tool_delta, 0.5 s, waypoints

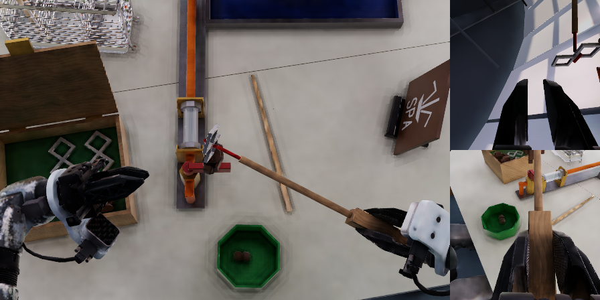R 183 769 161, -82 42 39, 42 -4 91, 20. L -104 706 201, 92 -37 8, 23 71 67, 15. Camera 930, 0 95 32, 100 0 0

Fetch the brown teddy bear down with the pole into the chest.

R503487516516500495480 L502500504501502500501
